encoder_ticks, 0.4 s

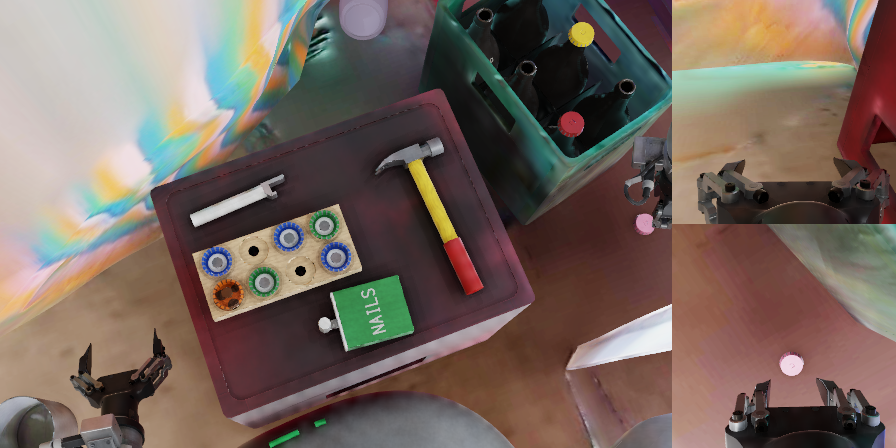R joints -13 25 -64 52 17 -14 -44, 317 -647 89, -7 -12 -99, 87 -50 0, 51. L joints 85 -76 -24 -93 -12 12 1, 415 210 131, 80 -13 -58, -14 -99 3, 97. Camera 136 -25 1389, 25 -10 -96, -36 -93 0
1900,2335,1315,2636,2246,1885,1544,51,3013,1185,1772,989,1907,2180,2059,97

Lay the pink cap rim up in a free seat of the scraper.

1870,2391,1313,2547,2263,1922,1559,50,3013,1185,1772,989,1907,2180,2059,97
